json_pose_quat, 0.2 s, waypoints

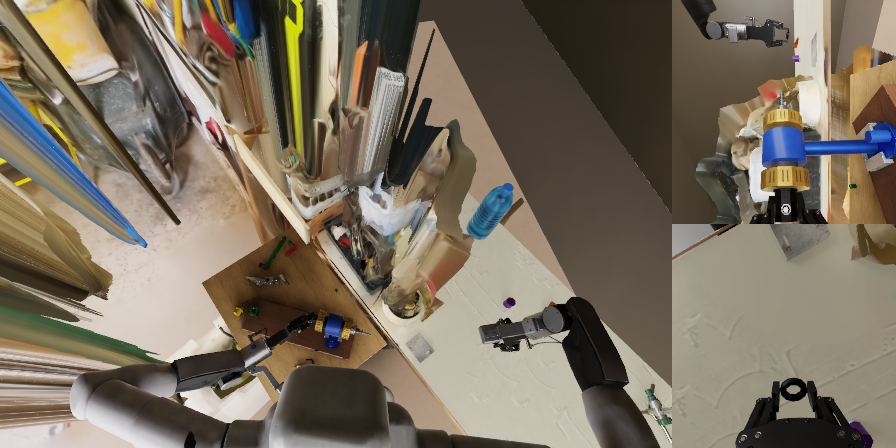R 296 -441 72, 1 23 -97, 99 17 5, 31. L 318 87 99, 58 -81 -1, -1 1 -100, 24. Camera 37 12 1202, 47 2 -88, 5 -100 1
{"right": {"position": [0.296, -0.441, 0.072], "rotation": [0.072, -0.639, -0.760, -0.091], "gripper": 0.031}, "left": {"position": [0.318, 0.087, 0.099], "rotation": [0.216, -0.218, 0.675, -0.670], "gripper": 0.024}}

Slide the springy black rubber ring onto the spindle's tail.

{"right": {"position": [0.280, -0.421, 0.078], "rotation": [0.102, -0.642, -0.750, -0.120], "gripper": 0.000}, "left": {"rotation": [0.216, -0.220, 0.671, -0.674], "gripper": 0.000}}
